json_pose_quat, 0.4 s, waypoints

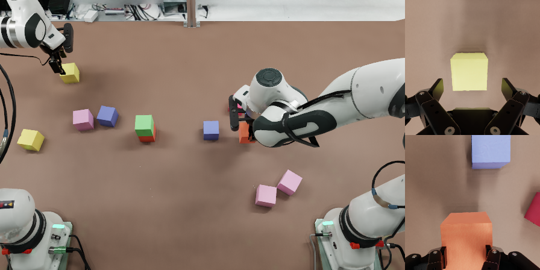R 342 -216 90, 2 -1 -100, 100 1 2, 48. L 660 543 88, 0 0 -100, -99 -14 0, 88. Camera -147 -18 1094, 43 -2 -90, -2 -100 1
{"right": {"position": [0.342, -0.216, 0.090], "rotation": [0.009, 0.703, 0.711, 0.003], "gripper": 0.048}, "left": {"position": [0.660, 0.543, 0.088], "rotation": [0.001, 0.754, -0.657, -0.001], "gripper": 0.088}}

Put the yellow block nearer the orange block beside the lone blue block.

{"right": {"position": [0.382, -0.258, 0.047], "rotation": [-0.002, 0.704, 0.710, -0.001], "gripper": 0.009}, "left": {"rotation": [0.001, 0.753, -0.658, -0.001]}}
